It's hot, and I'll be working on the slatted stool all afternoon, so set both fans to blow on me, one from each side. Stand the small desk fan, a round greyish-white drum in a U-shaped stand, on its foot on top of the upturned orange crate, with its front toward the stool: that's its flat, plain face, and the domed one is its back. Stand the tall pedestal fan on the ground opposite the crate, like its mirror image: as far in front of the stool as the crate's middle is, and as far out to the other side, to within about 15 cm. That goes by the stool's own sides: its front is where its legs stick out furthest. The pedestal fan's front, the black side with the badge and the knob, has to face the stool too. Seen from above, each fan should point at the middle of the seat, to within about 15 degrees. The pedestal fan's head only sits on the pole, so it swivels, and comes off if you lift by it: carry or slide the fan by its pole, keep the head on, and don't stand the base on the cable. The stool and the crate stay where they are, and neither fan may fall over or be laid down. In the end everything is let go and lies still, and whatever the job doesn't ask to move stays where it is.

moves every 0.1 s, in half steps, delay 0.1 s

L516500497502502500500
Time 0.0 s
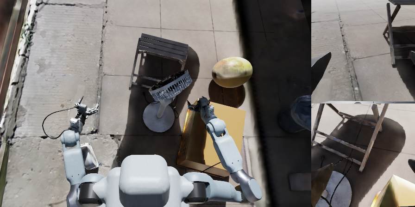C570 R577846386479558579597500526102e624804240 L413846385526527593596502472101e413840228

L529500492
L562500483503508497494
L587498477507512496494
L612498470509514496492
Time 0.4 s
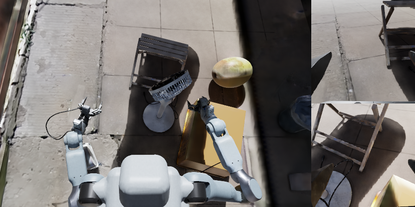C570 R577846386479558579597500526102e624804240 L424846383531523592595502468097e415840225

L628500466509514496495e514494462
L634498467509516496494e505490466
L638500464509518496495
L636498469509516496494
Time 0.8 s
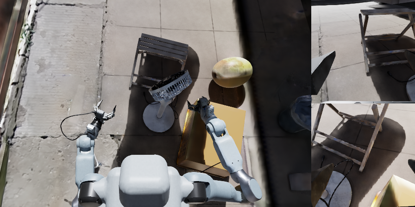C570 R577846386479558579597500526102e624804240 L449845376541516590591502459090e419839219

L637498471509516494500e502498489
L635496473511516494494e490498500
L637502472509518496500
L638504474507518496494
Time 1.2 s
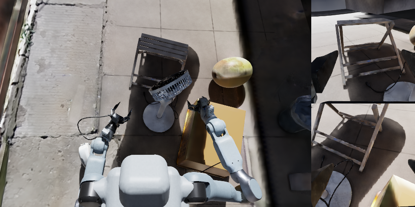C570 R577846386479558579597500526102e624804240 L476845371551508586586503449083e421839219

L635498481509516494500
L635496483511516494494e498512537
L635500483511516494500e488512550
L623502484508516498500
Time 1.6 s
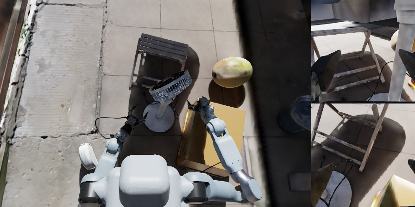C570 R577846386479558579597500526102e624804240 L502845367560499580580504440077e424842223

L610502487506514499500
L574498494505510497500e497508542
L551502497503506497500e478504542
L524504499
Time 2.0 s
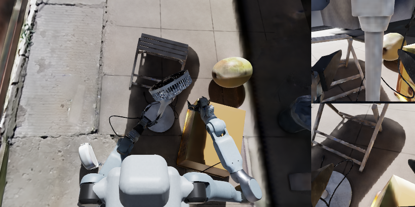C570 R577846386479558579597500526102e624804240 L518845366565496576576505435076e425844230

L512500497
L500498500
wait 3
L508498507
L513498512
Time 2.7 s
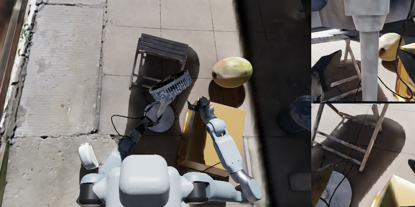C570 R577846386479558579597500526102e624804240 L520845366566495575575505435076e423844234

L526498525e497506544
L536498535e497506560
L543498540
L541498540
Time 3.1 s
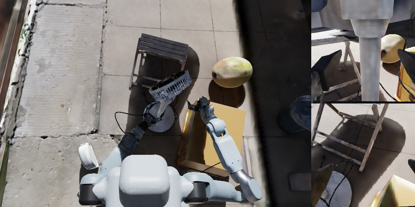C570 R577846386479558579597500526102e624804240 L526844372565495575576505435076e424845242

L537500539
L533500538e501500561
L530502534e489496564
L529504529
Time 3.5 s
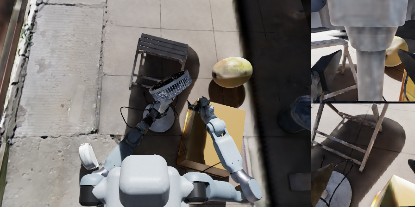C570 R577846386479558579597500526102e624804240 L532843380565495576576505435076e428846252

L522504518
L513502512e491494533
L506502507498500500460e478492531
L505502503500502502460
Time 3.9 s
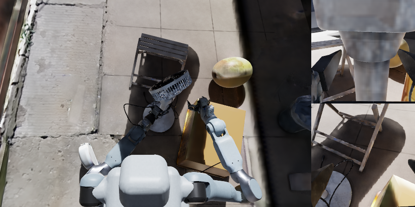C570 R577846386479558579597500526102e624804240 L535843383565496576576505435066e427845259

L506502499500502502460
L502504500500500500460
L500502500500500500464
L500502500500500500464
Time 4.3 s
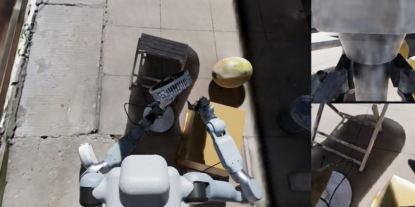C570 R577846386479558579597500526102e624804240 L536843383566495575575505434037e425844260

L500494500500500500464
L500486500
L500468500
L500448500e476492522
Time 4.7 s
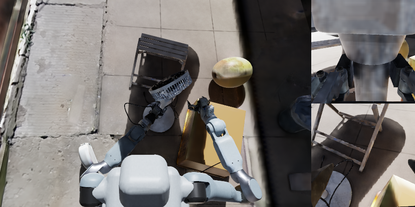C570 R577846386479558579597500526102e624804240 L536843383566498575575505434037e424844261

L502430500e473488528
L504414501507500496490
L505408503509500494490
L505402503512502491490
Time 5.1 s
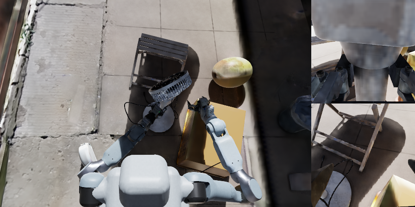C570 R577846386479558579597500526102e624804240 L535843382565505576575505434037e421843263

L505404505514502489490
L505408505514500489490e496494519
L507410505514500487490e498496519
L509412504516502488490
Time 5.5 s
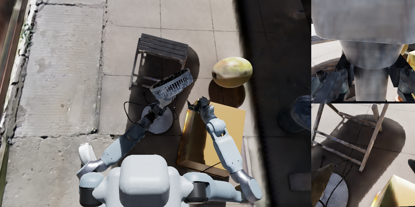C570 R577846386479558579597500526102e624804240 L534842382565505576576505435037e420842264

L511412502516502488490
L509414504514502487490
L507428505512500489490
L505442503509500492490
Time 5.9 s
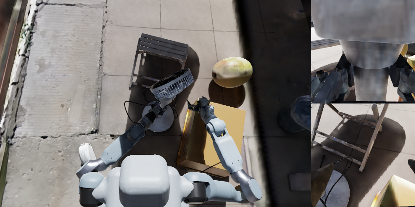C570 R577846386479558579597500526102e624804240 L535837382566501575575505434037e420842265

L502456502507500494490
L500474502
L500486502
L500490502
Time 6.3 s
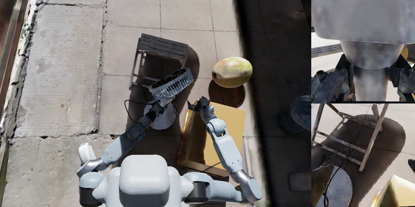C570 R577846386479558579597500526102e624804240 L536832383566498575575505434037e420842266

L500490502
L500492502
L500494500
hold
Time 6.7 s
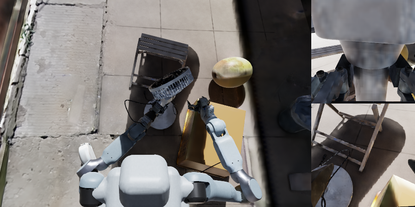C570 R577846386479558579597500526102e624804240 L536831383566497575575505434037e420842266

hold
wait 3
L496502501
L492502500
L482502500
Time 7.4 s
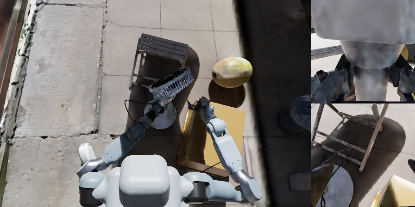C570 R577846386479558579597500526102e624804240 L535831383566497575575505434037e419842266

L475504499
L467506499e465488499
L461506498e461488498
L455504499
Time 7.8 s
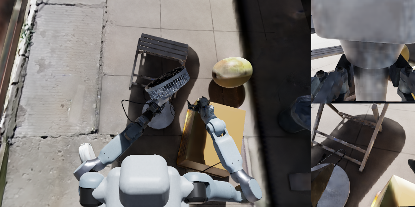C570 R577846386479558579597500526102e624804240 L529831383566497575575505435037e414840265

L449498499
L436498499498500502490
L429502501
L425502502
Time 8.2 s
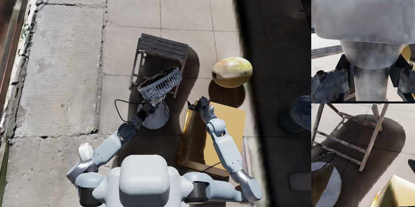C570 R577846386479558579597500526102e624804240 L518830383566497575575505434037e405837262

L421504503
L421500503498500502490
L421498503
L419498503e459478470
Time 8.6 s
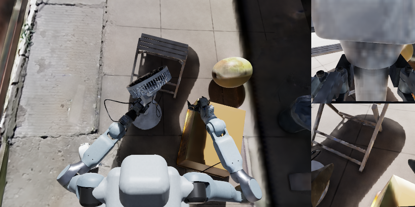C570 R577846386479558579597500526102e624804240 L504829383567498575575505434037e396832258

L419500503498500500490e462478467
L417502504
L415502506497498503490
L415502506
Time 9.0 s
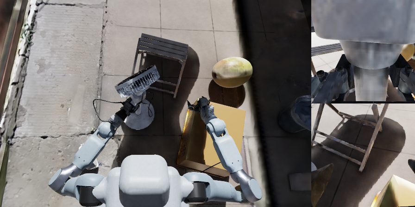C570 R577846386479558579597500526102e624804240 L489828383567499574574505433037e388827253

L415502504
L415502504
L411504507498500502490
L406506510
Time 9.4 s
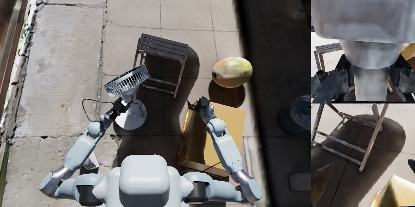C570 R577846386479558579597500526102e624804240 L476826382569498573573505432037e380821249

L403510513497496505490e470468476
L403510513495496505490e474470475
L402508511495496503490
L400506511496494501490
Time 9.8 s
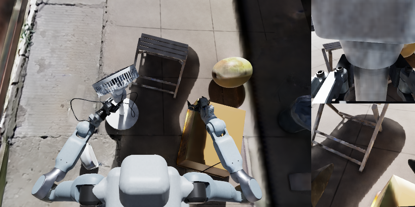C570 R577846386479558579597500526102e624804240 L461825382569501572572505431037e375814246

L400506511
L400506509
L400506509
L396506512497496503490
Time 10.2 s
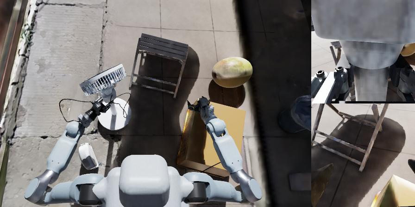C570 R577846386479558579597500526102e624804240 L447825382569500573572505431037e370808243

L394504513
L392504511497496503490
L392504511498494500490e490480490
L392504511498494500490e492486491
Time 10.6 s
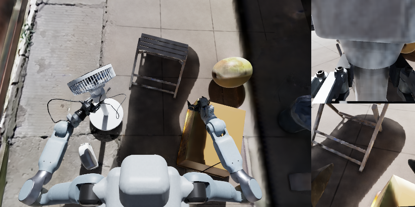C570 R577846386479558579597500526102e624804240 L433825381570501571571506430037e367803242

L390504511496494501490
L390502513496494501490
L390500513498492500490
L399498514498492500490
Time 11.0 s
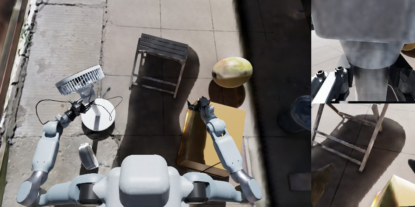C570 R577846386479558579597500526102e624804240 L418826381570501571571506430037e366801241

L404496512498494500490
L413496513498494498490
L417492514498492498490
L425490512498492498490
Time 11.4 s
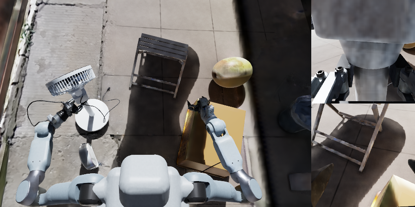C570 R577846386479558579597500526102e624804240 L408827381571502571571506430037e366801242

L431488513498494500490e499498504
L439486513500492498490e499500504
L446486514500492498490
L455488510498494498490
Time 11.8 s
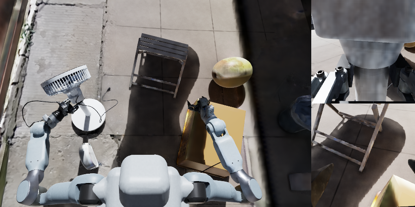C570 R577846386479558579597500526102e624804240 L403827381570501571571507430037e366802243

L461490510498494498490
L463488510498494498490
L465488510497494497490
L465490510497494497490
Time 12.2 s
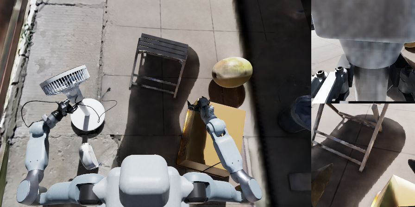C570 R577846386479558579597500526102e624804240 L403827381571501571571507430037e366801243

L465490510498494498490
L473494508498494500490
L485494505
L492498502
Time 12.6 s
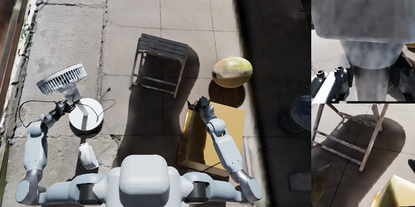C570 R577846386479558579597500526102e624804240 L399825382568501573573506432037e366800243

hold
hold
hold
hold
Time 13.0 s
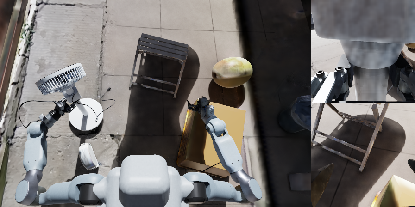C570 R577846386479558579597500526102e624804240 L399826382568502573573505432037e366801243

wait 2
L500502500
L500506500
L502514502
L506520501
L510524500
L510528500498502502490
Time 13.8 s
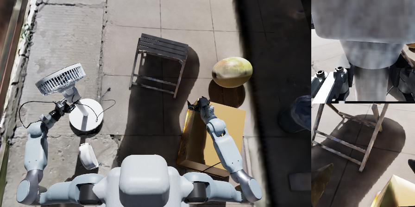C570 R577846386479558579597500526102e624804240 L399828382568502574573505432037e366802243

L508526498
L508522498
L506518499
L506516499
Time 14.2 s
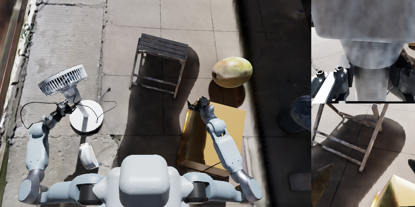C570 R577846386479558579597500526102e624804240 L399832382568503573573505432037e367803244

L506514499
L508510498
L508510498
L508510498
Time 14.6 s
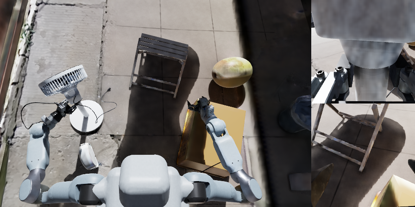C570 R577846386479558579597500526102e624804240 L399833382568502573573505432037e368804244

L508510498500502502540
L508510498500502502540
L507514496498502502535
L507524492494502501516
